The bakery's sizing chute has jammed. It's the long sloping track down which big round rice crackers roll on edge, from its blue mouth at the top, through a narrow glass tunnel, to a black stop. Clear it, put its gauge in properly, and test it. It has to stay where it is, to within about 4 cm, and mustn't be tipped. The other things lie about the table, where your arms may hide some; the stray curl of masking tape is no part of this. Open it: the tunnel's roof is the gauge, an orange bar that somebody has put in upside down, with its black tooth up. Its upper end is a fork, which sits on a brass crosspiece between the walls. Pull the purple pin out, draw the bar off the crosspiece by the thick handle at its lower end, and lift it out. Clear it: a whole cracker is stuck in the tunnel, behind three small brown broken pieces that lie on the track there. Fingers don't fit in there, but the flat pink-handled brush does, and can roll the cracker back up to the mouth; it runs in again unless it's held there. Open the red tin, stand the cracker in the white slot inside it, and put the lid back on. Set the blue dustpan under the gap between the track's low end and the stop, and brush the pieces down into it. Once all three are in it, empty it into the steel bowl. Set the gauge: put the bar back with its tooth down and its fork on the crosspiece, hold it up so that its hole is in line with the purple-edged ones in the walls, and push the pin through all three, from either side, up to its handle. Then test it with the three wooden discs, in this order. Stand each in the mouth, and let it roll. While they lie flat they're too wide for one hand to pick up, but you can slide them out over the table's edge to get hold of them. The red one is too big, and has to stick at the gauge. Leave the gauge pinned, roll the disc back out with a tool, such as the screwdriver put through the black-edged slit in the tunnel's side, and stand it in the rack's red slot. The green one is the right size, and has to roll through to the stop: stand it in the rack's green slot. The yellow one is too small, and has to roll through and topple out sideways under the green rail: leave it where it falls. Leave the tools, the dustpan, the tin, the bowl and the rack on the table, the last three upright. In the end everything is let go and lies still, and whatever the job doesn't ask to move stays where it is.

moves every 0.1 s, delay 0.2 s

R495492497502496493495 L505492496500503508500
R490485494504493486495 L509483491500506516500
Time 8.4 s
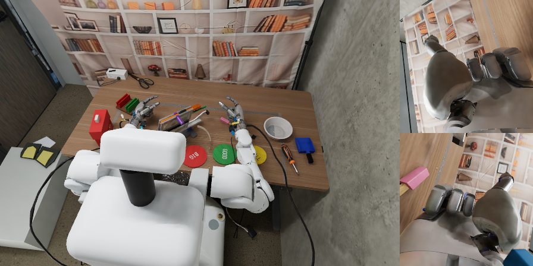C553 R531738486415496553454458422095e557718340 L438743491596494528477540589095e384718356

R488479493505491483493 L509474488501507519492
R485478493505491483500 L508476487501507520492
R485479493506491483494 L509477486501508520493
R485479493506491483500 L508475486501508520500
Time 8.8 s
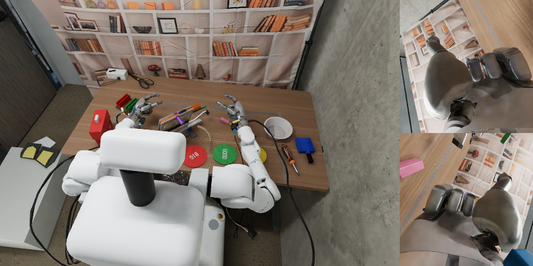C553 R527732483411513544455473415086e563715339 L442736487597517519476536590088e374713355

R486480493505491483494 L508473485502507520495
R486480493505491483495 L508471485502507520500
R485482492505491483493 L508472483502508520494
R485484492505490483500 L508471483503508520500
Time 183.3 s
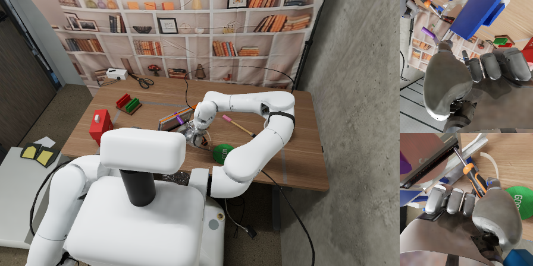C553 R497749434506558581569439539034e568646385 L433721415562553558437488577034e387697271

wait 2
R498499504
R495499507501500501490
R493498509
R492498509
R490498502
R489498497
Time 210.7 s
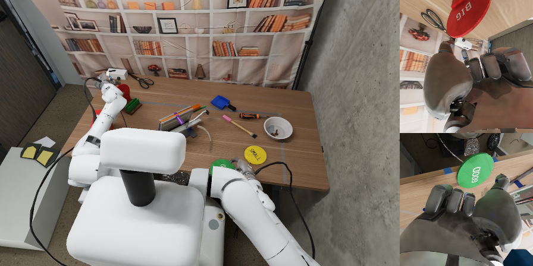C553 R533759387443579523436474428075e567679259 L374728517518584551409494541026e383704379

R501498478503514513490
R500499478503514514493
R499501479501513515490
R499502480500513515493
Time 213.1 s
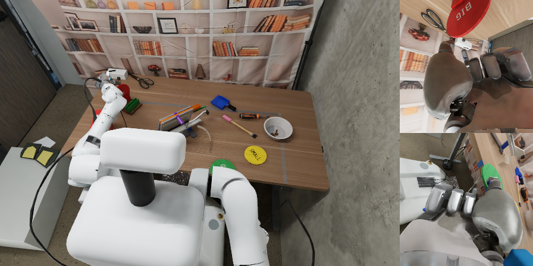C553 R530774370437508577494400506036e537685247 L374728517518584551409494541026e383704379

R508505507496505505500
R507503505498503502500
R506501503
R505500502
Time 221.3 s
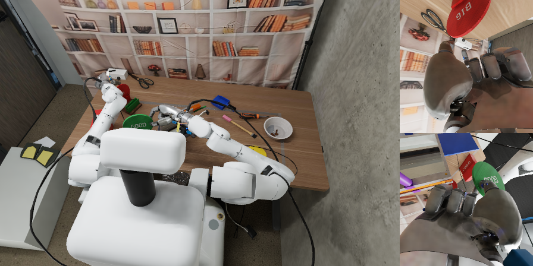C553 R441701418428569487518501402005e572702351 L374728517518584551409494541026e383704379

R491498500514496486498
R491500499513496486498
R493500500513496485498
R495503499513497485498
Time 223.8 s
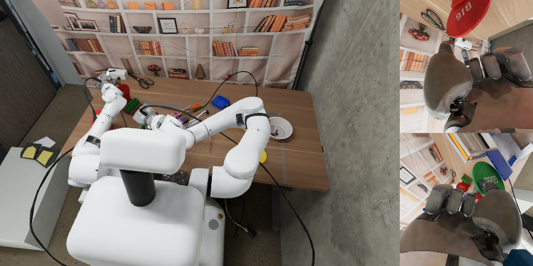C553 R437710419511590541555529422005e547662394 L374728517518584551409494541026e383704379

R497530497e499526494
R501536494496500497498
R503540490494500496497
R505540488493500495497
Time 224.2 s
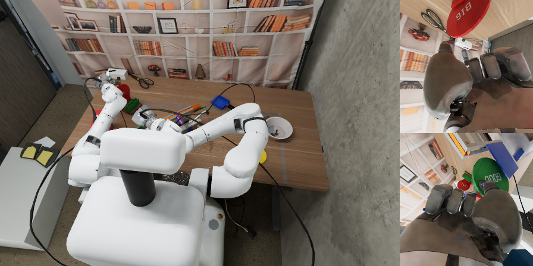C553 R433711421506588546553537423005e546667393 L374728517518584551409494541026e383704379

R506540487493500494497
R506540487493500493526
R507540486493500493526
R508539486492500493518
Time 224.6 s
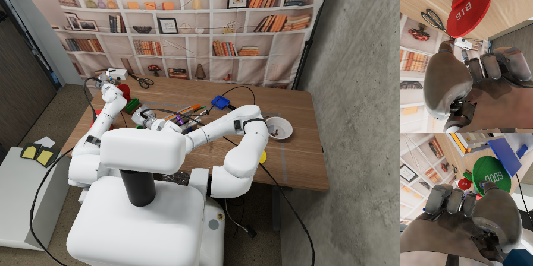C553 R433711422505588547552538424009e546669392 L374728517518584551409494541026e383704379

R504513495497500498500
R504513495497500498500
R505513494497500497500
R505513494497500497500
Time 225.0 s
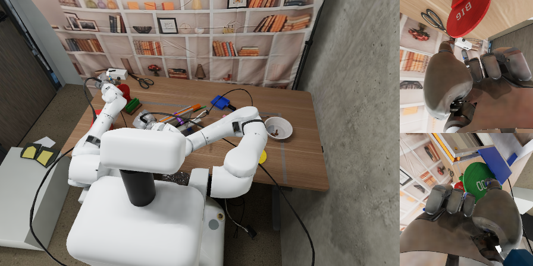C553 R434718420508590543554533422026e545671392 L374728517518584551409494541026e383704379

R504502491497500497500
R503491488497500497500
R500479488
R497469492
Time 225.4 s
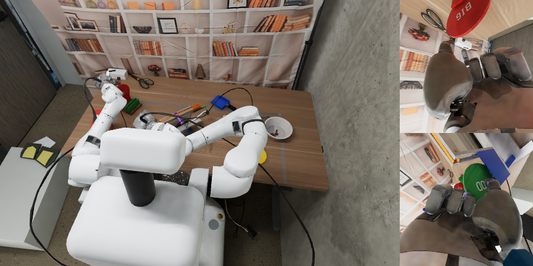C553 R435718417511591540555529421026e545669393 L374728517518584551409494541026e383704379

R500471496e500486503
R504477500e505488501
R514486508499500498500
R522490516499499497500
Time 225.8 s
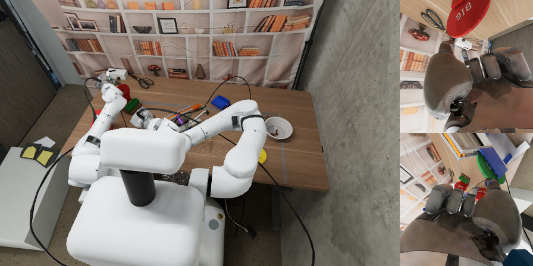C553 R435708415511591540555528421026e546663394 L374728517518584551409494541026e383704379

R526490521499500497500
R527490522500500497500e533487488
R527490522500499497500
R529492523500499497500
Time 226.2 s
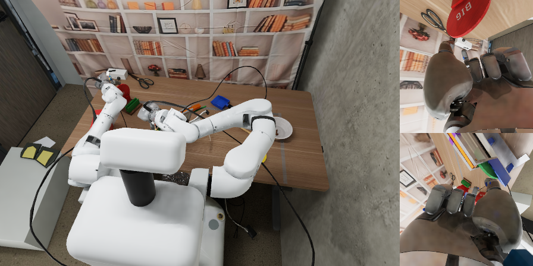C553 R445706422515591538557523421026e556659390 L374728517518584551409494541026e383704379

R528492523500499497500
R529493524500499497500
R519494517
R520495517500500498500
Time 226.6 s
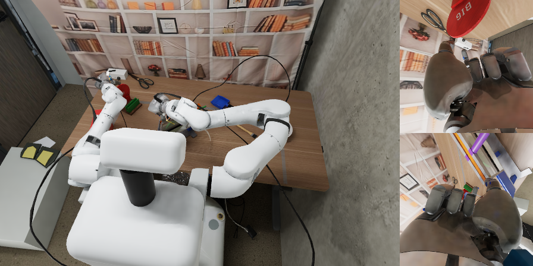C553 R457704431519591537560519422026e568655384 L374728517518584551409494541026e383704379

R524498518
R532497526500500498500
R520498517
R520498517500500498500
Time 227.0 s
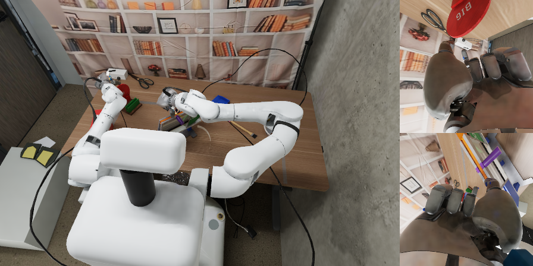C553 R466703438521591537561517423026e575653378 L374728517518584551409494541026e383704379

R524500519500499498500
R533500525500499498500
R521500516
R521501517
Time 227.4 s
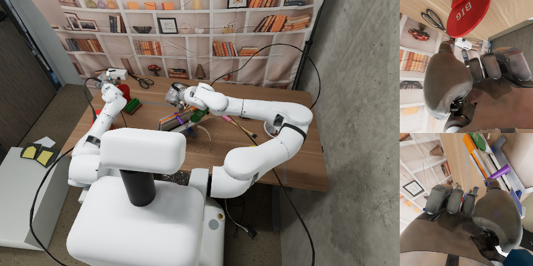C553 R475703445522590537563515424026e580651373 L374728517518584551409494541026e383704379

R524504519500498500500
R533506525
R523504516
R521506515499499500500
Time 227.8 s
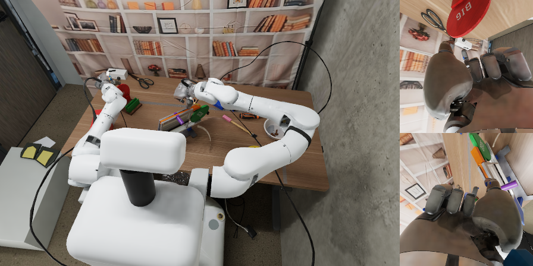C553 R484704452522590538564516425026e583650369 L374728517518584551409494541026e383704379

R524509518499497501500
R533512524500499501500
R523509516
R520513513499499501500
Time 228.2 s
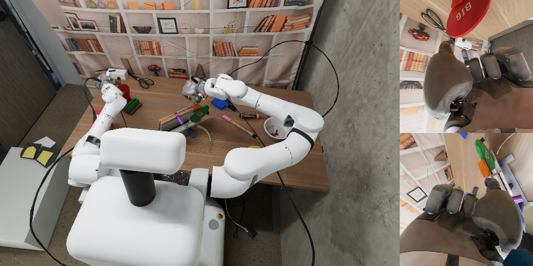C553 R493706460520590538567517427026e585650367 L374728517518584551409494541026e383704379

R522516517499498502500
R531520522499499503500
R522515514
R520518513499501503500
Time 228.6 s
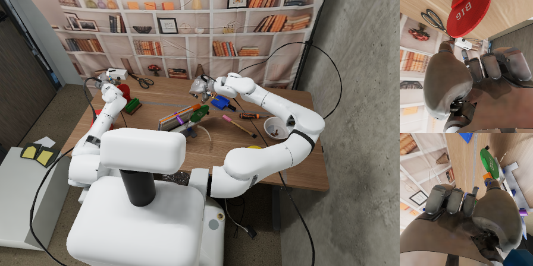C553 R501711466515591539568519429026e586651366 L374728517518584551409494541026e383704379

R518522517500500505500
R524529520499500505500
R517522512499500503500
R513522513498503503500
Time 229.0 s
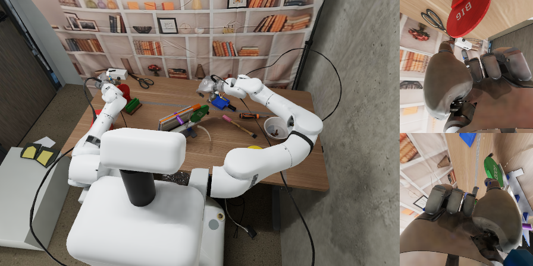C553 R508718473510591540568523430026e585654367 L374728517518584551409494541026e383704379

R508524514498503505500
R510527514498503505500e492518507
R511524511498503504500e494517505
R506514507499502503500
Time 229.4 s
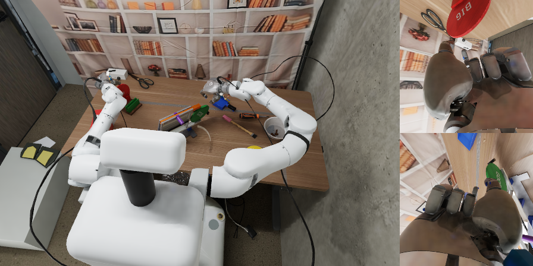C553 R512726478506592538564526428026e583658369 L374728517518584551409494541026e383704379

R503510507499503503500
R501510507498504503500
R500511506498504502500
R501509505499503501500
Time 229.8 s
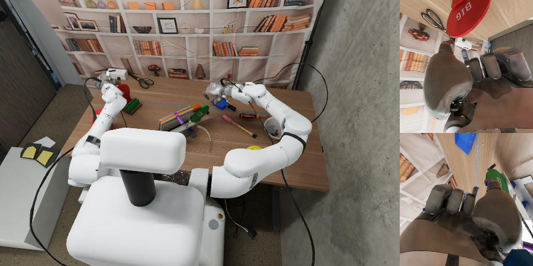C553 R513730482503593536560527425026e581662371 L374728517518584551409494541026e383704379

R501509504499502501500
R501508504499502502500
R501508505499503502500
R501508504499503501500
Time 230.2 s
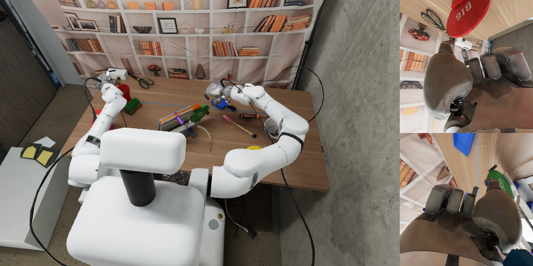C553 R513733484502594535557528423026e580663372 L374728517518584551409494541026e383704379

R500506502
R500504500
R501503500
R500502499
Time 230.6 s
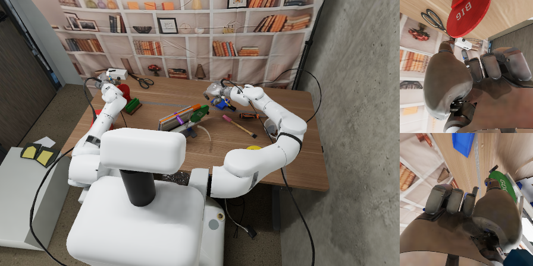C553 R513734485502594535555528421026e579664372 L374728517518584551409494541026e383704379

R500502499
R500502499
R501503499
R501503499
R501502499
R501502500
R501502500
R500502499
R499502499
R500502499
R500502499
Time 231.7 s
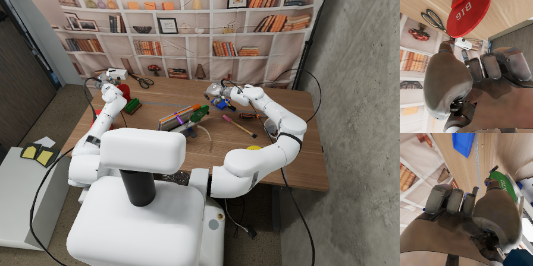C553 R513734485502594535555528421026e578665373 L374728517518584551409494541026e383704379

R500502499
R497509497498500502500
R494516495497499504500
R492522494496499505500
R493523494495499504500
R494522494495499504500
R494521494496499504500
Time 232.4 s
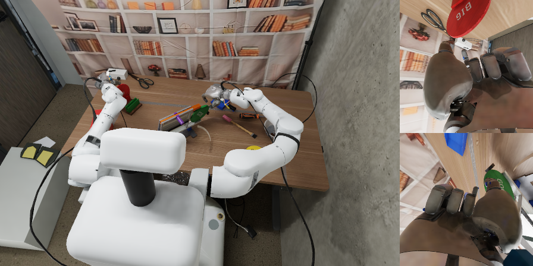C553 R510740483495595530554528421026e576667374 L374728517518584551409494541026e383704379

R498515495498500502500
R500508497
R500503499499500500473
R500502500499500500473
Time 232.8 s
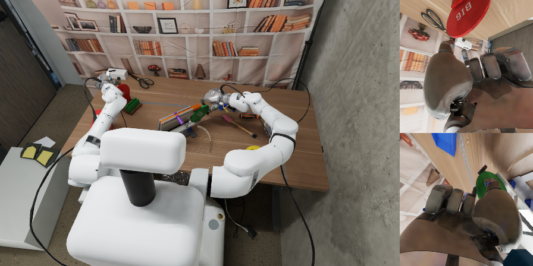C553 R508745482492596527554527421026e574670376 L374728517518584551409494541026e383704379

R500502499500500500495
hold
hold
hold
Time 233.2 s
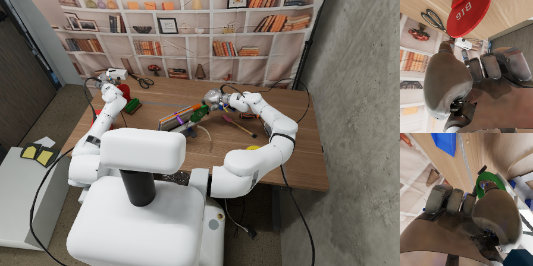C553 R508745482492596527554527421005e574670376 L374728517518584551409494541026e383704379

R501498501497500498497
R500495502494499496497
R499493503493498494497
R500493504494499494497
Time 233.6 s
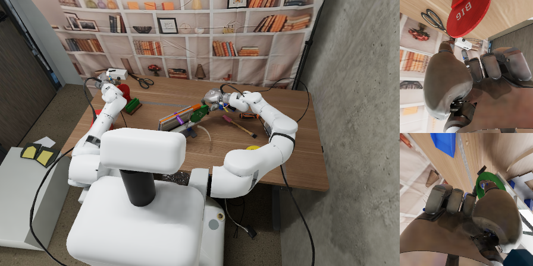C553 R508745482494597523555523420005e573669377 L374728517518584551409494541026e383704379

R501492506494499494497
R500492506494499494497
R501491507495499495497
R503490508495499496497
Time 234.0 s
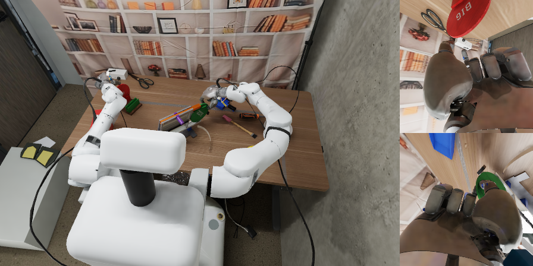C553 R507743483502599514558510419005e567665383 L374728517518584551409494541026e383704379

R505485508497500497497
R507479508
R506475509
R502471510502500501497
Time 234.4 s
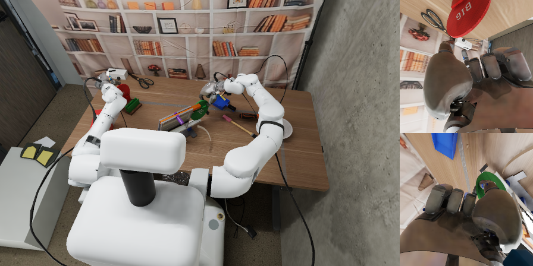C553 R508738485506599509559504419005e562661387 L374728517518584551409494541026e383704379

R495471515504500503497
R491474518505501504497
R493485512503501503497
R498493505
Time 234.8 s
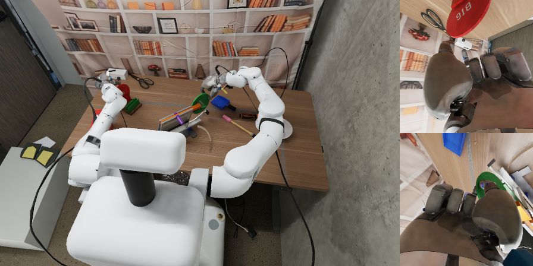C553 R507728490503599513558509419005e561658388 L374728517518584551409494541026e383704379

R500497501
R499497500
R499498501
R500498501
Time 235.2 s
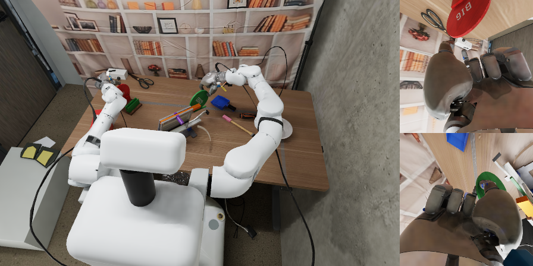C553 R507727491502599514558510419005e560658389 L374728517518584551409494541026e383704379

R499498501
R498498500
R499498500
R499498500
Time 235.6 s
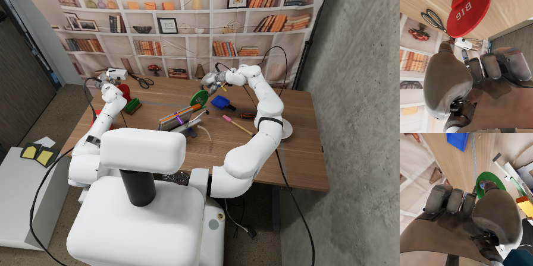C553 R507727491502599514558510419005e560658389 L374728517518584551409494541026e383704379

R500498501
R500498501
R500498501
R499498501
R499498501
R499498501
R499498500
R499498500
R499498500
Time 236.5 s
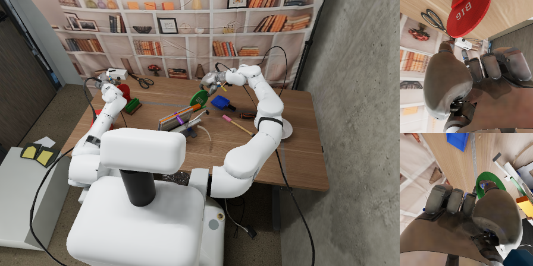C553 R507727491502599514558510419005e560658389 L374728517518584551409494541026e383704379

R500498501
R500498501
R488496504501501500497 L511496495502504499500
R474494506502503500497 L522491489503507498500
R464493507503503500497 L528490484504509497500
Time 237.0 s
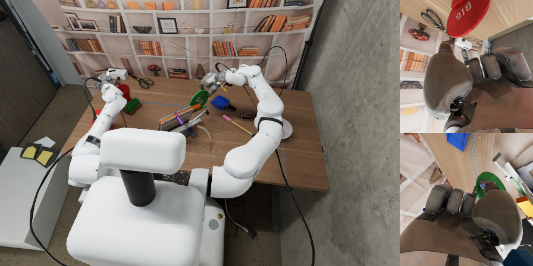C553 R506727492502599514557510418005e560658389 L375727517519584551410494543026e382704378

R462494505503503500497 L529491482505509497500
R465495505503503500497 L527492482504509498500
R463495505503503501497 L527493482504509498500
R462495506503503500497 L528491482504509497500
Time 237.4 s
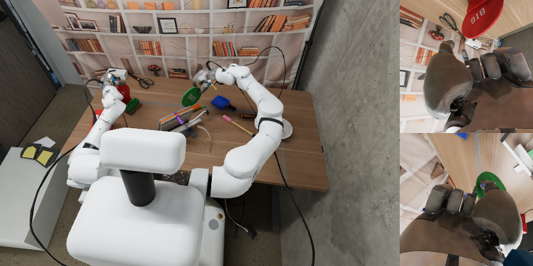C553 R493724495504598518552514416005e560659389 L387722511528580554416494553026e379708371

R462495505503503500497 L529491481504509497500
R462494506503504500497 L530491481504509497505
R464495507503504500497 L530491482505509497505
R463495506502504500497 L529491482505509497500
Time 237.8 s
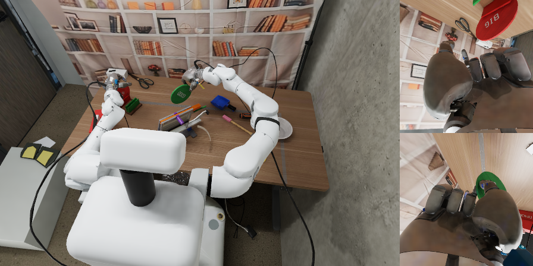C553 R480722499505597523547518413005e555660391 L399717505538575555423493563028e376711363

R465496506502504500497 L529491482504509498500
R466495507503504500497 L530491482504509498500
R468496507503504500497 L530490482504510497500
R473497505502503500497 L528491483504509497500
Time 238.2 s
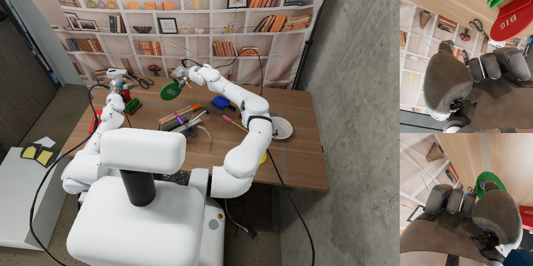C553 R465720502506596526542521412005e548661394 L411712498548569554432491572030e375713357

R481498504501503500497 L523492485504508498500
R487498505 L520493487503507498500
R489499504501502500497 L516495489503505498500
R494499502 L510497493502503499500
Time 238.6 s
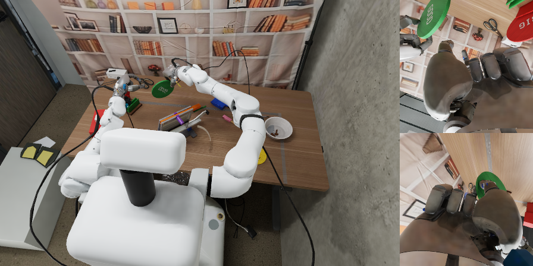C553 R456718503507596528539523411005e541661395 L421708492556565551440489579030e374714352

L509498495501502499500
L508497495501502499500
L510496495501503499500
L508498496501503499500
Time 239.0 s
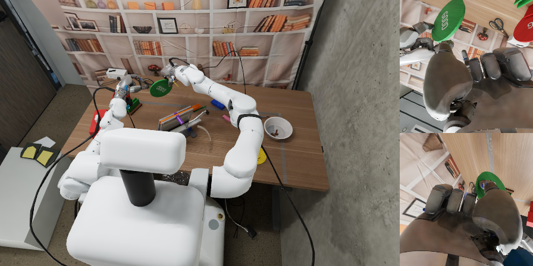C553 R455718504507595529538524411005e539661396 L425706490559563551443487581030e374715350

L507497496
L506498496501502499500
L506497496
L504498498
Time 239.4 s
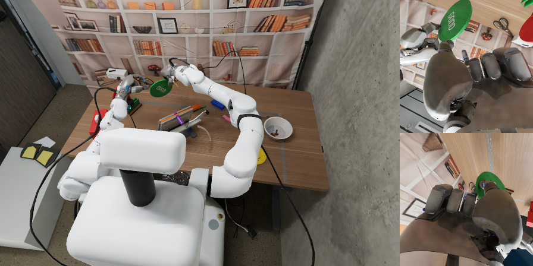C553 R455718504507595529538524411005e539661396 L428705488561561550446487583030e374715349

L502499499
L502499500
hold
hold
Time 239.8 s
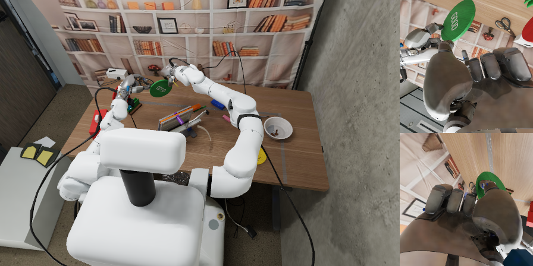C553 R455718504507595529538524411005e539661396 L429705488562561549446487583030e374715350

hold
L506505504501501500500
L511510508
L513514509
L512510508
L510507507
L506504505
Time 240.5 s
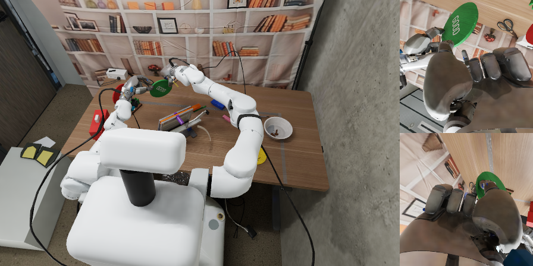C553 R455718504507595529538524411005e539661396 L434709491562561549447486584030e376716351

L505503504
L504503504
L505504504
L505505504
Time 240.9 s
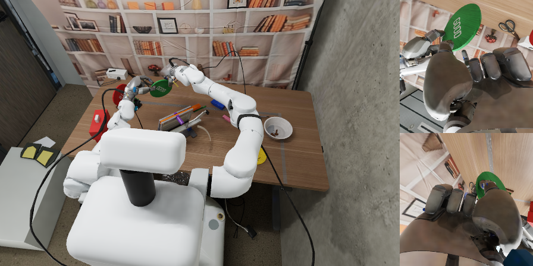C553 R455718504507595529538524411005e539661396 L436711493562561549447486584030e378717353

L505505504
L504504503
L502502502
hold
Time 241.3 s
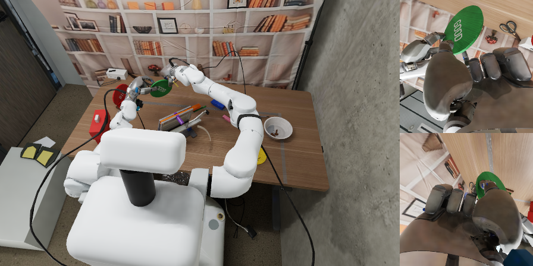C553 R455718504507595529538524411005e539661396 L437713494562561549447486584030e379717354

L500500500500501500469
L501500500500501500469
L499500500500500500493
L500500500
